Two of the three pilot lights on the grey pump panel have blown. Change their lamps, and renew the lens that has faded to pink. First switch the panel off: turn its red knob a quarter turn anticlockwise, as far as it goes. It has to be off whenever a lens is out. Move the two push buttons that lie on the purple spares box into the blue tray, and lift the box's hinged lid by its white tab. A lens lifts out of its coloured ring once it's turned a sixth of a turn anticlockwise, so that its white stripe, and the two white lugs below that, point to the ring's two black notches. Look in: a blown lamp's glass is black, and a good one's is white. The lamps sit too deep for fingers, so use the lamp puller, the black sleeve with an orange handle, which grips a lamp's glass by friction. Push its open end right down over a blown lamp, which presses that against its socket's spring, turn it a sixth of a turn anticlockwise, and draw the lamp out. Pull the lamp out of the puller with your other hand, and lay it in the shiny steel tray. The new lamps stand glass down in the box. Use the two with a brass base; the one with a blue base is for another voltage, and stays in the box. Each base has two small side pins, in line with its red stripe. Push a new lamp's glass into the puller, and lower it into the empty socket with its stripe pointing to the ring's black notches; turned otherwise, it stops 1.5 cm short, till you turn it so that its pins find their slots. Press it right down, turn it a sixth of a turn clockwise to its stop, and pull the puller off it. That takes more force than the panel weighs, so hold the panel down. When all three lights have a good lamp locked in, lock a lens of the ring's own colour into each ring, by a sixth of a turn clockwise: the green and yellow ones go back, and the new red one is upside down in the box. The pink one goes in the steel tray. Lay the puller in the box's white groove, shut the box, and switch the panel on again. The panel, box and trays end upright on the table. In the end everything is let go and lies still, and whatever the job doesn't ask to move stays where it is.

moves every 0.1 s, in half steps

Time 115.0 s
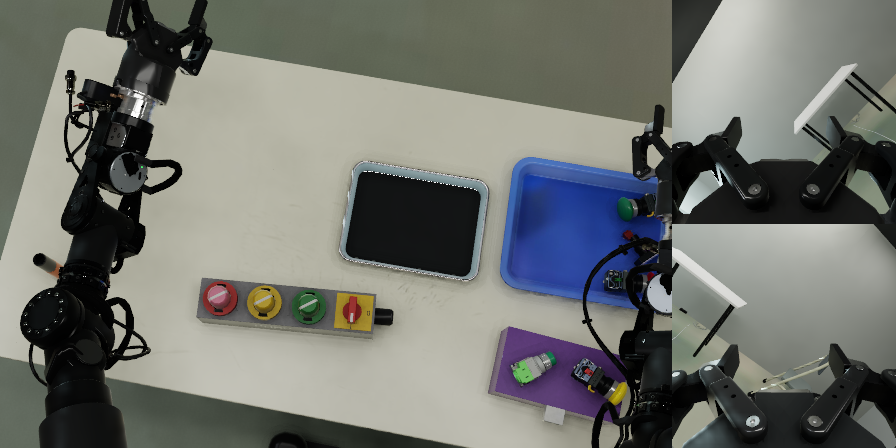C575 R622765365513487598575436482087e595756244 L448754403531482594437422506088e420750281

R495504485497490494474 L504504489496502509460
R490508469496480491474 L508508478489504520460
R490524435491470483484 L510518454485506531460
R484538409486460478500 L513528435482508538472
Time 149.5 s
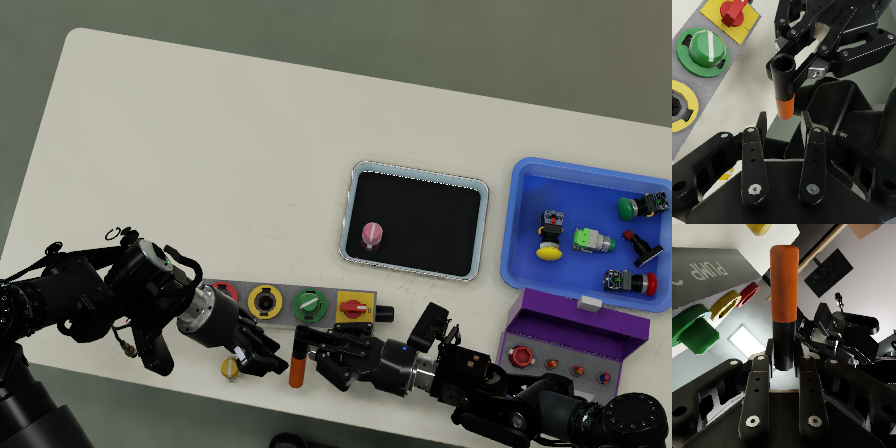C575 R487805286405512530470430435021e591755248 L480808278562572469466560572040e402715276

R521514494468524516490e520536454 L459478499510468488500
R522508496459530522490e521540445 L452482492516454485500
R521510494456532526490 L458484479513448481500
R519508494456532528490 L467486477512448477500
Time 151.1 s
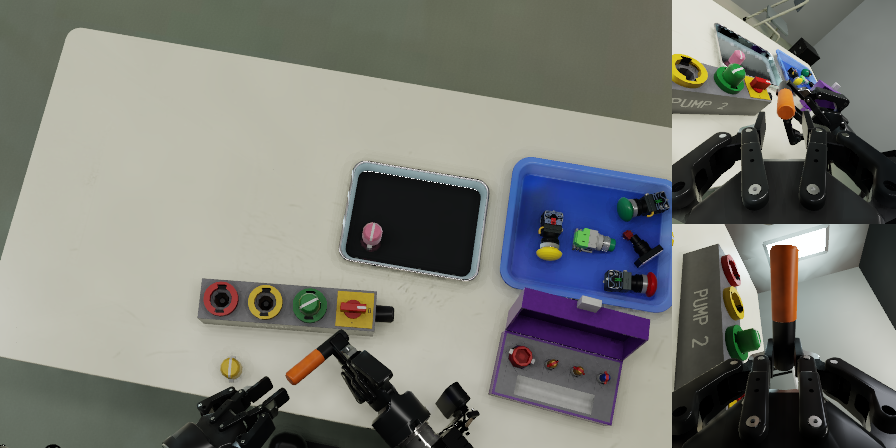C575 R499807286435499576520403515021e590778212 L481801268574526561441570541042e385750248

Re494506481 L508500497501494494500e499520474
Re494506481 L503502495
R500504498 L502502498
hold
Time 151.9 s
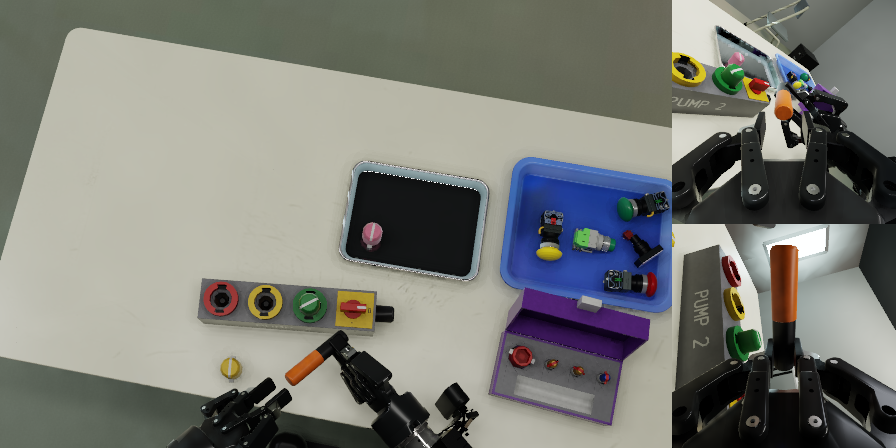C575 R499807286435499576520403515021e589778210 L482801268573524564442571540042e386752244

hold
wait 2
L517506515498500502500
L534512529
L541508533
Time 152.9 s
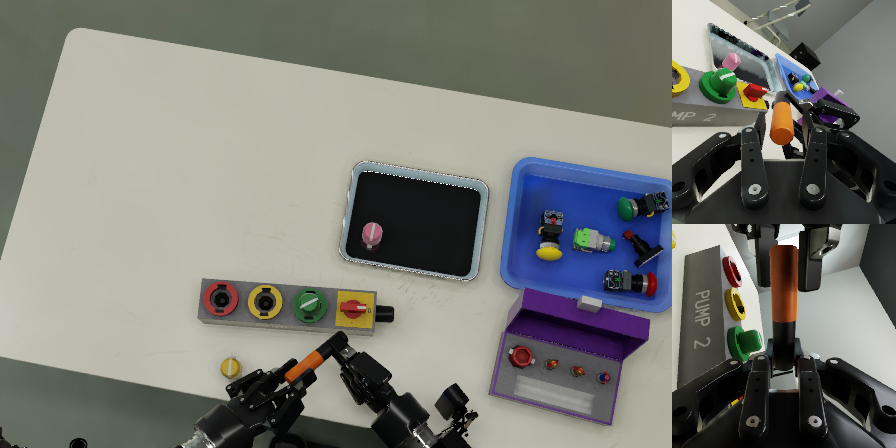C575 R499808285435499576520403515021e588779207 L490804275573525563442571540036e389758244

L500502500500500500468
L500500500500500500480
L500500500500500500487
L500500500500500500487
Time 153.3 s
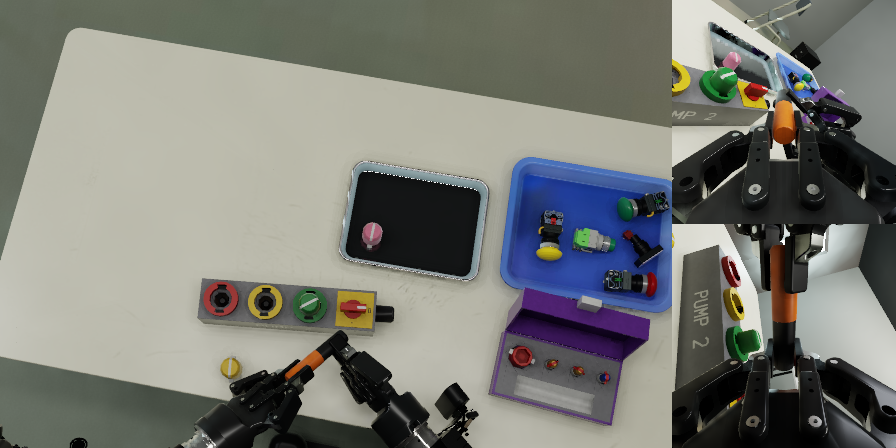C575 R499807286435498576520403515021e588779207 L490804275573525563441571540023e389758244

L500500500500500500487
R502500500500500498516
R502500500500500498516
R502500500500500500512
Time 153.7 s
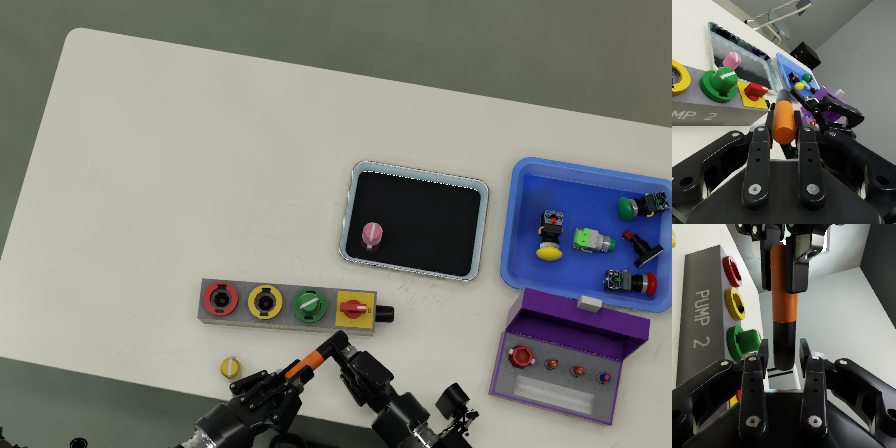C575 R499807286435499576519403515035e588779206 L490804275573525563441571540023e389758244

hold
hold
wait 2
R515498483499500504494 L490500510503502506490
R530498466496498509494 L480500522506504509490
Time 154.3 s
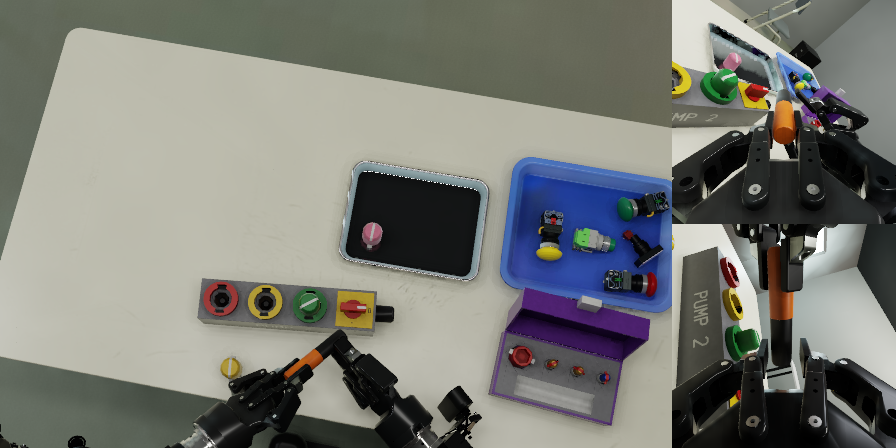C575 R501807283435498576522404516032e589779205 L489804276574526563441569541023e388756244

R531494470483496528500e508492454 L466500526517508525490e475462494
R523484482474496545500e496498456 L460498525525512540490e472454491
R514480499467496555500 L443502524527514548490
R502478510467492557500 L436498528531518549490
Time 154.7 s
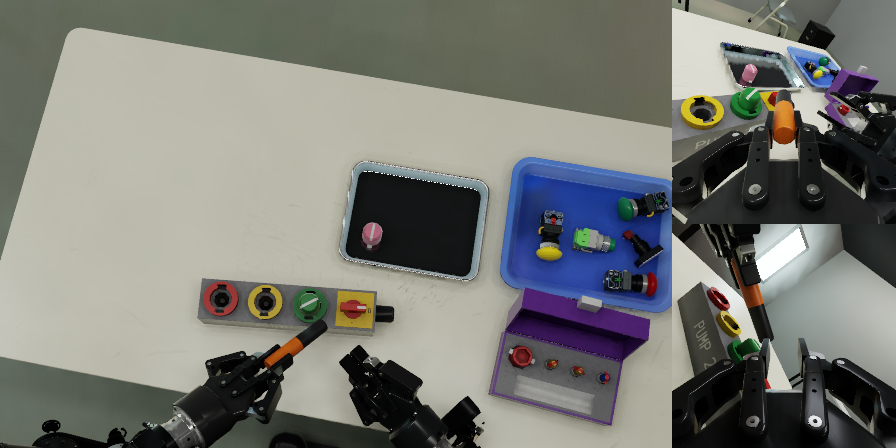C575 R505803281434490574551422535030e589778199 L481804281572535560430542558023e383746244

R492474522471490554500e475516498 L435496532534522551490
R485472529472488550500e468520502 L439496531532524553490
R481478530478492536500 L443494531532526553490
R476484527488494523500 L444492530532528551490
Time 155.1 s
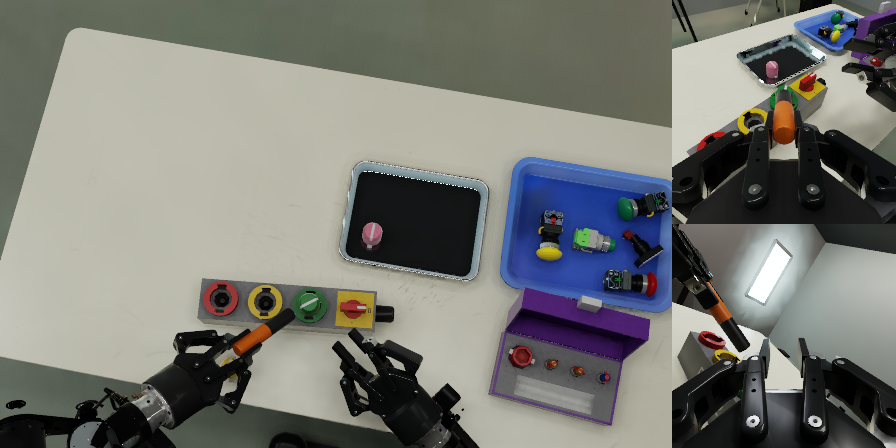C575 R502799286433482572569449551030e585781201 L470804286567548556436500577023e380731245

R484490515496496511500 L450494527531530549490
R492496503 L454494527531530549490
L458494526529532548490
Re492504489 L460492524529534546490
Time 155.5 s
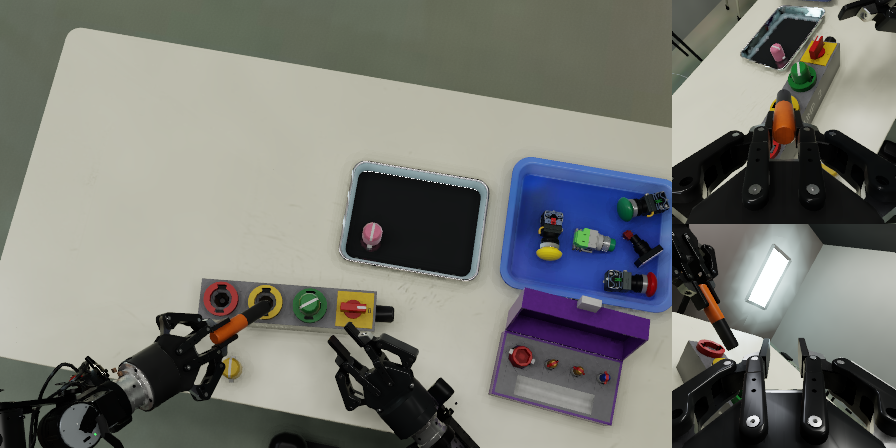C575 R501798287433481571570451553030e584782202 L461803290562560551463465586023e379720244

Re490504490 L461492523529536546490
L465494522527538546490
L470492524526540544490
L472492523524540542490
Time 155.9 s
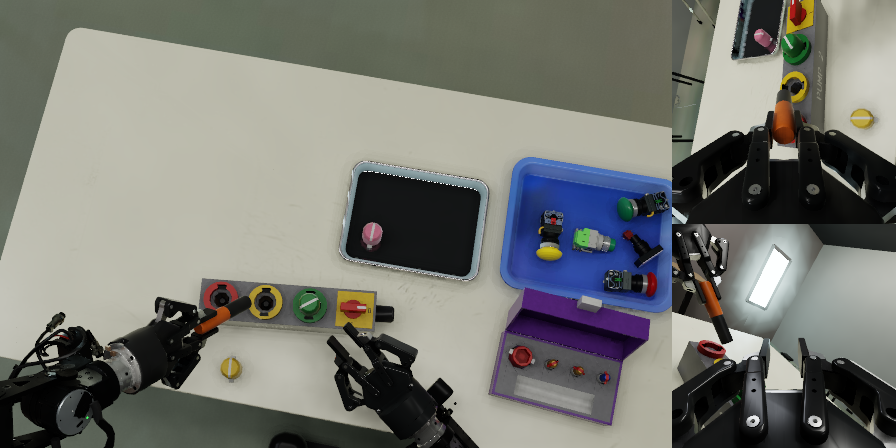C575 R501798287433481572570452553030e583782201 L456803292556569546499445583023e379714242

L474492523524542542490
L478492522524544540490
L479492520521544539490
L481494520519546539490
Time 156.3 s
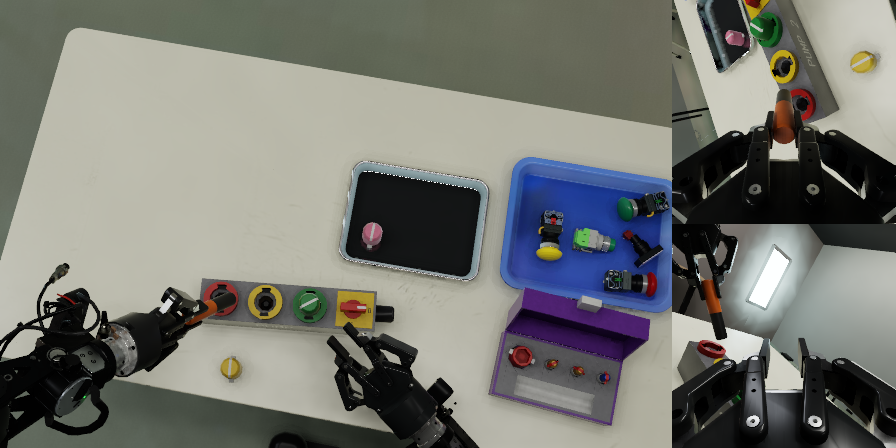C575 R501798287433481572570452553030e583782201 L451802295547580539549440564023e380712242

L485492519517548538490
L489492518516550534490
L493492519516552532490
L495494517514552532490
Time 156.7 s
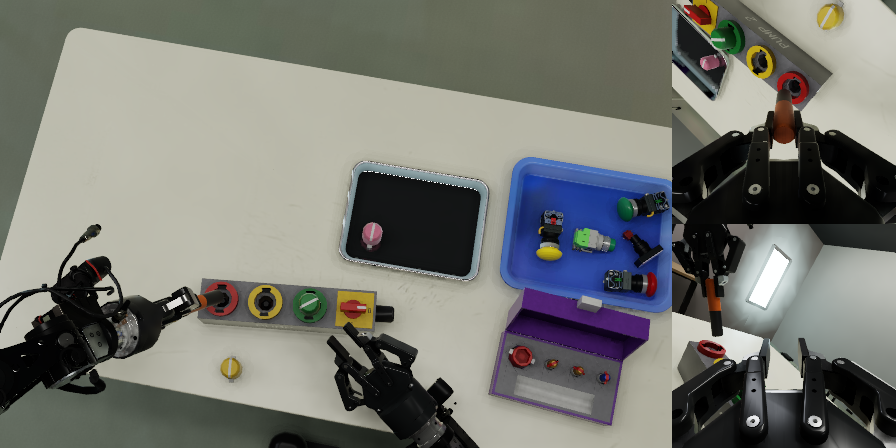C575 R501798287433481571570452553030e583782201 L448802298538587531582453532023e380714245

L499494516512552532490
L501494514512554530490
L505494515509556527490
L504496513507556527490
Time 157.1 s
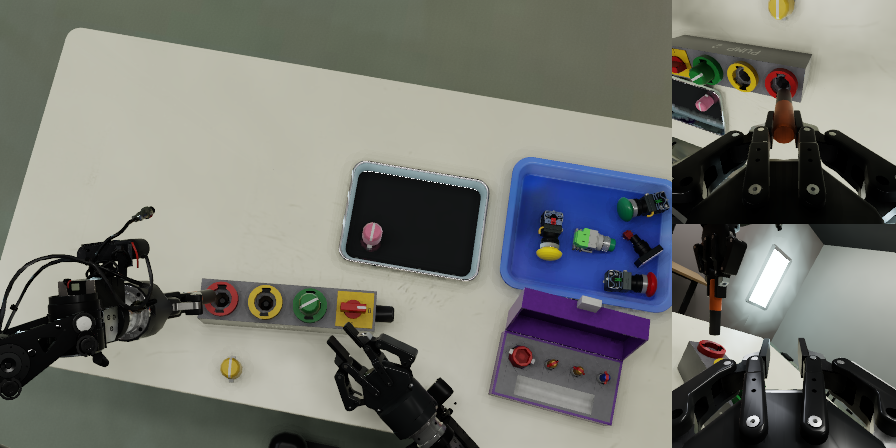C575 R501798287433481571570452553030e583782201 L447801300529593524596471498023e381717251

L509494515507558525490
L511492516507560525490
L513494516504560524490
L516496511500560522490
